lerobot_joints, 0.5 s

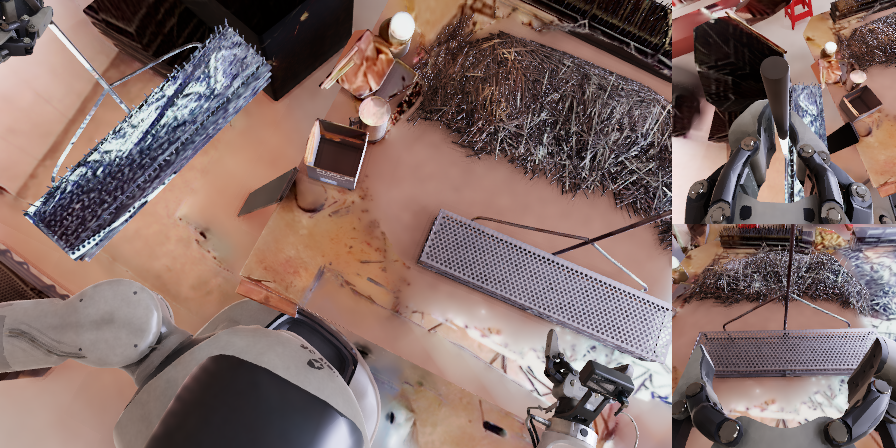R joints -106 -59 119 -128 -42 -15 47, 456 -340 373, 94 26 -23, 27 -96 -1, 126. L joints 7 46 -36 -103 -22 -31 -56, 252 593 678, 91 4 -42, -3 -99 -16, 11. Camera 175 5 1265, 17 15 -97, 65 -76 0
{"right_j1.pos": -106.0, "right_j2.pos": -59.3, "right_j3.pos": 118.9, "right_j4.pos": -127.8, "right_j5.pos": -42.1, "right_j6.pos": -15.1, "right_j7.pos": 47.3, "right_grip.pos": 100, "left_j1.pos": 6.9, "left_j2.pos": 45.9, "left_j3.pos": -36.2, "left_j4.pos": -102.7, "left_j5.pos": -22.5, "left_j6.pos": -30.6, "left_j7.pos": -56.4, "left_grip.pos": 8}

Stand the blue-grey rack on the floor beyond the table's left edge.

{"right_j1.pos": -105.1, "right_j2.pos": -57.9, "right_j3.pos": 117.2, "right_j4.pos": -125.0, "right_j5.pos": -45.0, "right_j6.pos": -17.5, "right_j7.pos": 45.1, "right_grip.pos": 95, "left_j1.pos": 6.3, "left_j2.pos": 47.3, "left_j3.pos": -35.0, "left_j4.pos": -103.2, "left_j5.pos": -21.6, "left_j6.pos": -30.2, "left_j7.pos": -55.7, "left_grip.pos": 0}
